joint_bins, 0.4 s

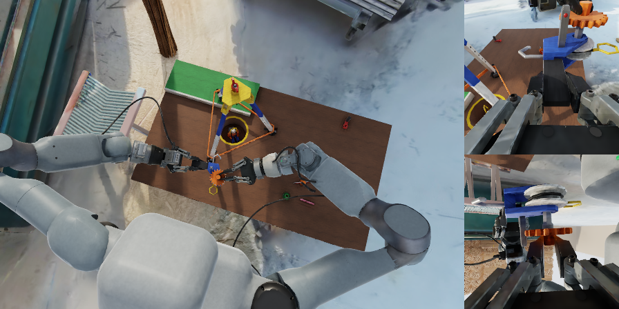R joints -153 -41 86 100 -120 -27 52, 286 13 434, -42 84 -34, -88 -47 -7, 14. L joints -37 -16 118 -114 -50 -26 22, 315 88 384, 17 -91 -38, -99 -15 -7, 24. Camera 115 -83 1541, 23 7 -97, 30 -95 0

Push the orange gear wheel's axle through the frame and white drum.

124 126 128 125 126 126 127 0 128 128 128 128 128 128 128 0
